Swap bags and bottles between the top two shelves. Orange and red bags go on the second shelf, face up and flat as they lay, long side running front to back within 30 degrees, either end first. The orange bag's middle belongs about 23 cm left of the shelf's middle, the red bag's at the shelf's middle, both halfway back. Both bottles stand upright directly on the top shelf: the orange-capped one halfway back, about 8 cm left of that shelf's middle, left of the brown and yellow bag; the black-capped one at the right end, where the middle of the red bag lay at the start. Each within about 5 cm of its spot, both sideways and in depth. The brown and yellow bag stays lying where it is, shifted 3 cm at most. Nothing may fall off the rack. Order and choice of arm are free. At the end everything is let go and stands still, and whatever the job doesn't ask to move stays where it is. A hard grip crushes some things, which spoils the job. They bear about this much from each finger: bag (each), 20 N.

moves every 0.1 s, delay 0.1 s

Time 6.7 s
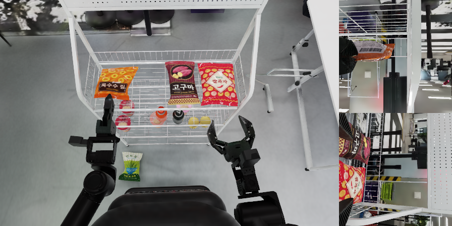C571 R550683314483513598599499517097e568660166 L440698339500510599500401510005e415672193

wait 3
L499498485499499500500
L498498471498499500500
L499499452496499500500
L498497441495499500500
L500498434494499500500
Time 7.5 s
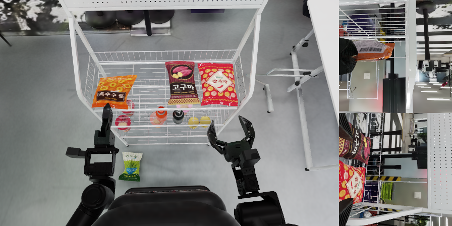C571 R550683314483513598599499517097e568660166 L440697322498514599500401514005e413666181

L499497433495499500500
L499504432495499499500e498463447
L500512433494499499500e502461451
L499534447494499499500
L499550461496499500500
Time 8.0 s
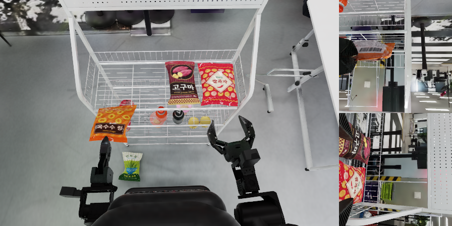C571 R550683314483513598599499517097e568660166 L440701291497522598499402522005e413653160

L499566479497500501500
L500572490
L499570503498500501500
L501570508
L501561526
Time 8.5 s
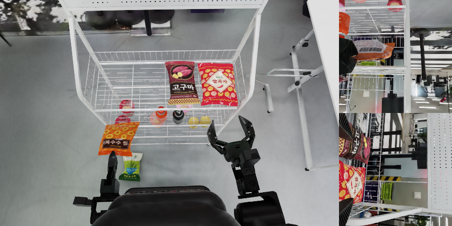C571 R550683314483513598599499517097e568660166 L441734287497524597499403524005e419660167

L501555539498500500500
L501538555
L502528561
L502524561496500500500
L501526556493500500500
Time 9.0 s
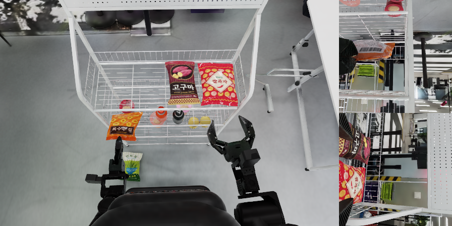C571 R550683314483513598599499517097e568660166 L441752310497527596499404527005e426673188

L501528546490500500500
L502529538487500501500
L502532530485500501500
L502533529484500500500e504499546
L501534527482500500500e505496549
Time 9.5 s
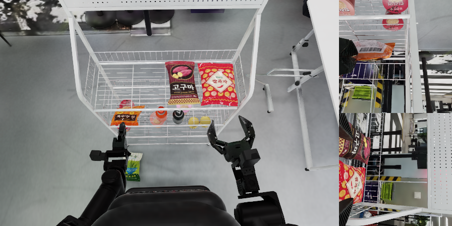C571 R550683314483513598599499517097e568660166 L441767330497547588498412547005e430677211

L499532526482500501500
L500529519484500500508
L501526513485500500508
L498525508485500501506
L500522508485500501500
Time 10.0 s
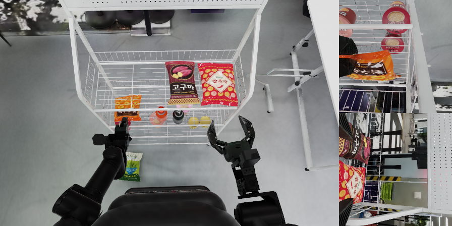C571 R550683314483513598599499517097e568660166 L441783341498572569497431572012e435673235

L498513503491499500540
L497504500497499500540
L497504495498500500539
L499502497499500500522
L499501498500500500511
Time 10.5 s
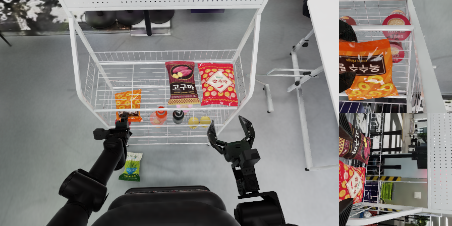C571 R550683314483513598599499517097e568660166 L440786342498577563497437577053e439669245

L500501498
hold
hold
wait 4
L500498486501500500500
L500496473502500500500
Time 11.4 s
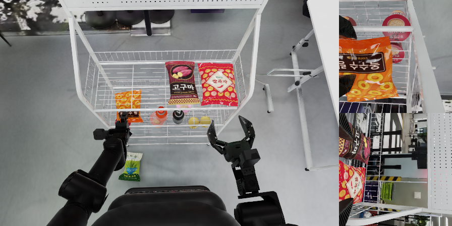C571 R550683314483513598599499517097e568660166 L440785340498577564497436577061e436671240

L504495463504503501500
L510489466506505502500
L518488472508513508500
L526488479509521512500
L531486486511525515500e484499487
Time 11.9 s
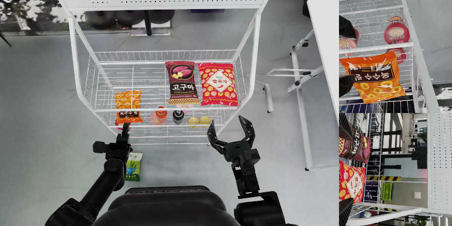C571 R550683314483513598599499517097e568660166 L446781325501570571518430569061e428676220

L530487487512526517500
L533487489511527518500
L531487491511526519500
L530487497510525520537
L530487501510524521537
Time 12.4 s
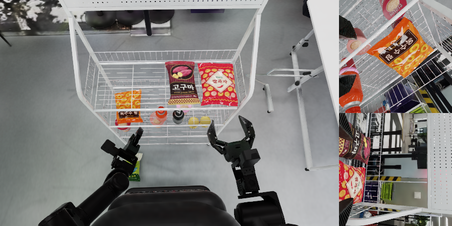C571 R550683314483513598599499517097e568660166 L462775320515559580568435535068e422675218

L526486507509523523529
L525488508508523523512
L525486513508523523500
L526486514508523523500
L526485515509523523500
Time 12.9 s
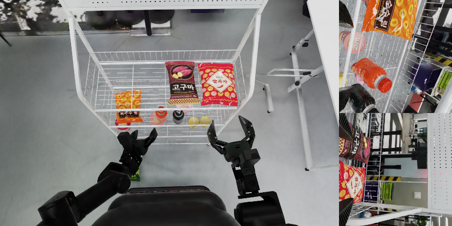C571 R550683314483513598599499517097e568660166 L474768325524556579595469493097e419673226

L525485514509522523500
L520488512507518518500
L517490510506514513500
L508495505503507507500e501498505
L503498502501502502500
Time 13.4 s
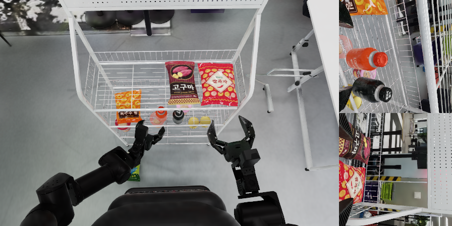C571 R550683314483513598599499517097e568660166 L482763330529556577594500465097e417669235

hold
L502500500
hold
hold
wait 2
L505503510499500501462
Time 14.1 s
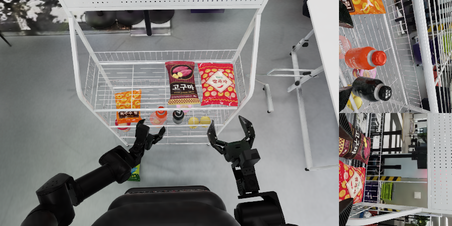C571 R550683314483513598599499517097e568660166 L483763330529556577594500465097e419670236

L510507519498501501462
L513506528499500501468
L509508529499500501485
L508505525499500501495
L503503523
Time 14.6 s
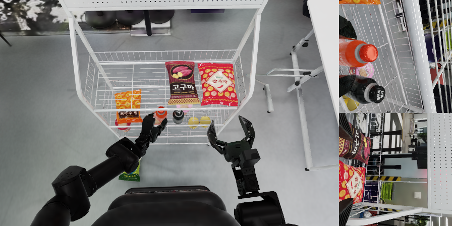C571 R550683314483513598599499517097e568660166 L489767340530558575593499463060e429670242

L505501521
L505500521
L501499515500499500460
L498500508500499501460
L498501503500499501460
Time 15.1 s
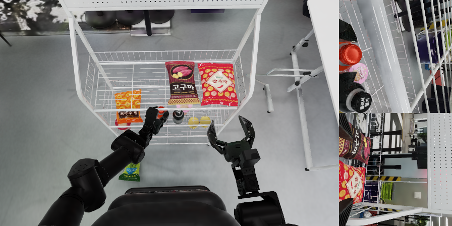C571 R550683314483513598599499517097e568660166 L491767348529559575593500464037e440668247

L501500503500500500465
L500499502500500500465
L499498501500500500465
L499491501
L500485501
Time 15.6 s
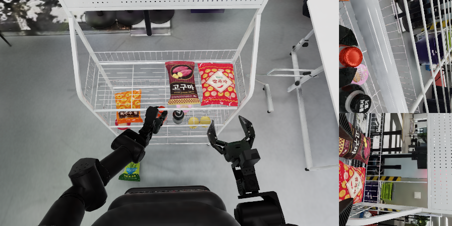C571 R550683314483513598599499517097e568660166 L490767348529560575593500464037e439667248

L504486502
L507492501
L503496502
L501497502
L501497502
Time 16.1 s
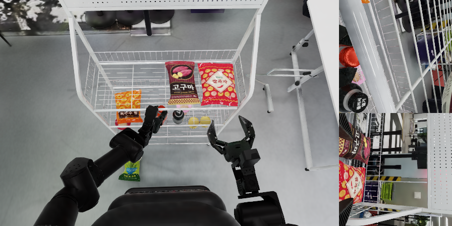C571 R550683314483513598599499517097e568660166 L491764349529559575593500464037e435667247

L501497502
L500498502
L500498502
L500499501
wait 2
L494498487
L488496474
L483496454
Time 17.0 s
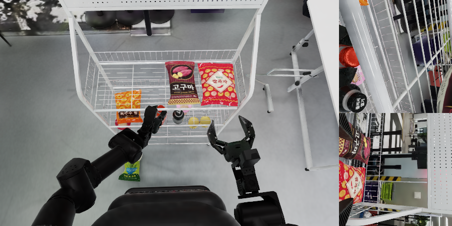C571 R550683314483513598599499517097e568660166 L487762345528559576594501465037e427667244

L485492443
L485480441
L486469444499500499490
L494450464
L501439478499499498490e463482485
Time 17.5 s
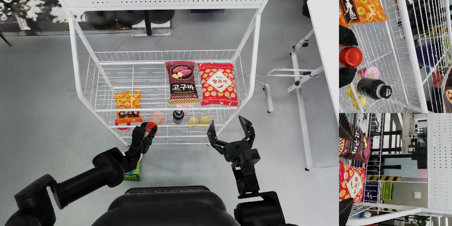C571 R550683314483513598599499517097e568660166 L478753321526560576594501466037e404664232

L505428494501498498490e472483491
L505428499501497498490
L505429500501498498490
L505428501502498499490
L504428503502498499490
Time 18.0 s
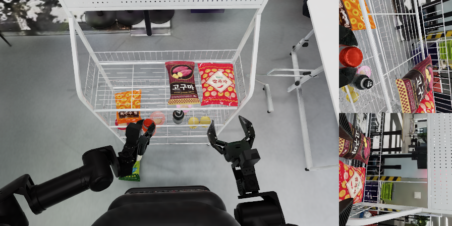C571 R550683314483513598599499517097e568660166 L477717318522560577596500472037e391654231

L504429505501498499490
L502440526e503494518
L503452545502499500490e512498524
L500476561
L499494568
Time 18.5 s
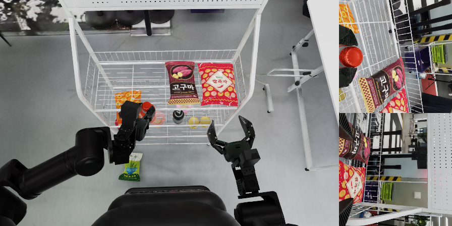C571 R550683314483513598599499517097e568660166 L479693329521560577596499474037e391650238

L497506568
L498506567
L497506557
L497506545e522501518
L497510527e515503509
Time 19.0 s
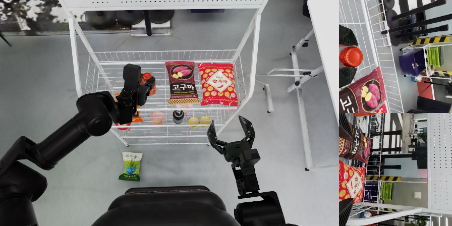C571 R550683314483513598599499517097e568660166 L478695362521559578597500474037e402649253

L498511515
L499514507
L501514504
L500510502500500499530
L500507500500500500530
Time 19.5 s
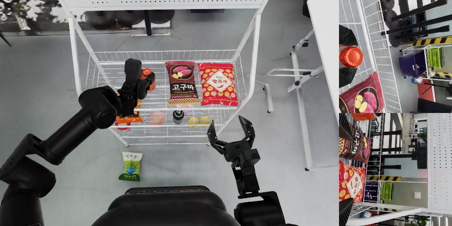C571 R550683314483513598599499517097e568660166 L477700366520559578597500475038e406650255

L500503500500500500527
L500504498499500500512
L500504498
L500504498
L499504498
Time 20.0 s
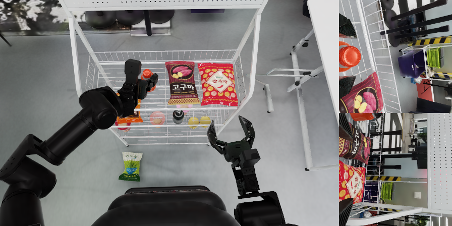C571 R550683314483513598599499517097e568660166 L478700366521558579597500475065e406651255

L499503499
L500502499
hold
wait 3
R495512502497499500500 L496495488
R491524504493499499500 L492490475
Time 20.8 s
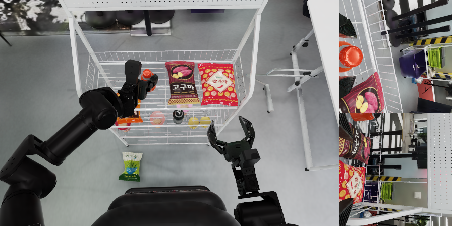C571 R550685314483514598598499517097e569661168 L477701364521559578597499475065e404651253

R485540507489498498500e521507516 L489485465
R481548508487498498500e527510523 L490483460
R477555509485496498500 L487483457
R475557509485496498500 L484483456
R477556511488497498500e509515534 L478484453
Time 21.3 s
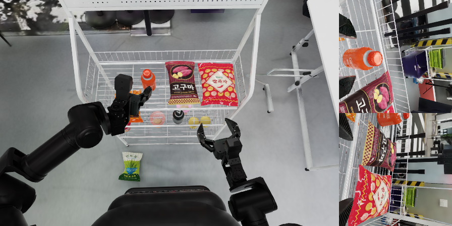C571 R542707317480535592598499521097e574665176 L471694347520559578597500475065e393649243

R477557511489497498500e510514536 L473485449e464483460
R477559511491495498500 L477489456e470483464
R477558512494495499500 L483492466
R478559512496496499500 L491495483
R477558512498496500500e495510539 L498498494
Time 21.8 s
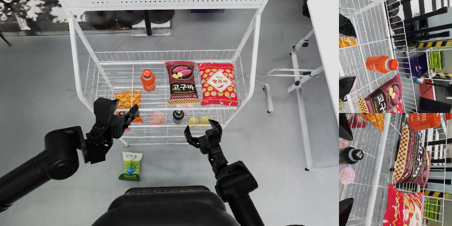C571 R530735323476548584596499528097e573672193 L460689327520559578597500475065e379641227

R477557511499495500500e495509542 L502498499
R482557510499495499500
R484547508498496500500
R487537506498497500500
R494519504e497501521
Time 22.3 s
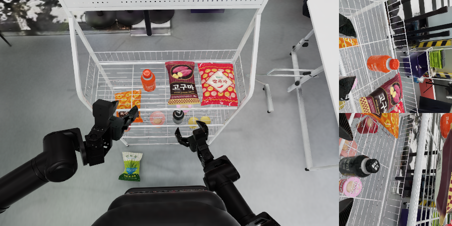C571 R520761328470550581594501535097e566676211 L460689326521559578597500475065e378640227

R497507500e504499510
hold
hold
hold
hold
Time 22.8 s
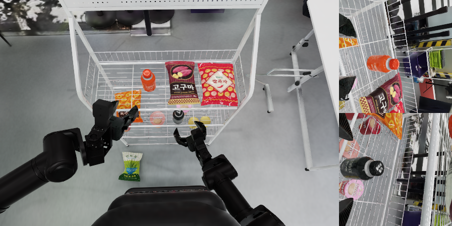C571 R519763328469550581594501535097e565676216 L460689326521559578597500475065e378640227

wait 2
R496504509500500500462
R492508517500500500462
R488507522500499500466
R489507521500499500480e489496534
R491505520500499500494e492495532
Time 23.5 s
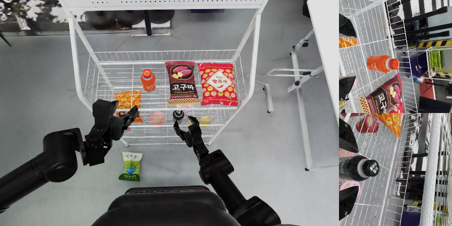C571 R516765335469550581594501535062e561676223 L460689326521559578597500475065e378640227

R491503518
R491502517
R491501517
R494501511500500500460
R497500505500500500460
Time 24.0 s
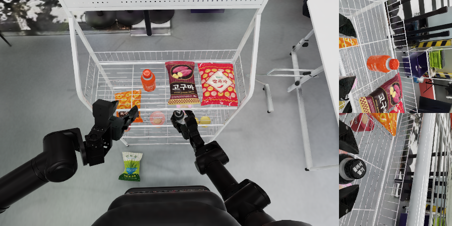C571 R512766344469549581593500536051e555673236 L460689326521559578597500475065e378640227

R498501501500500500460e503497507
R498500502500500500465e503497508
R497500500500498499465
R498499500500499500465
R499492500
